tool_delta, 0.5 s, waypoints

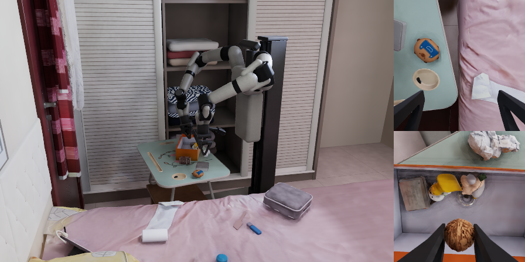R -44 750 1966, 24 97 -3, -8 -1 -100, 29. L 27 668 1565, -1 100 0, 21 0 -98, 79. Camera 851, 0 34 94, 100 0 0

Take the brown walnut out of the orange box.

R567555453492499530471 L500500500500500500501
